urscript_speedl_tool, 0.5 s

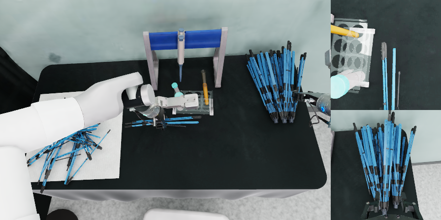R 397 694 366, 4 77 64, 100 2 -9, 40. L -74 786 325, 22 97 11, 6 10 -99, 20. Camera 876, -8 90 42, 100 9 0

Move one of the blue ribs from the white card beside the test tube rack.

speedl(in_tool([0.000, 0.000, 0.000, 0.00, 0.00, 0.00]), a=5) # right
rq_move(111) # right
speedl(in_tool([0.084, 0.013, 0.111, -0.04, 0.02, 0.19]), a=5) # left
rq_move(255) # left
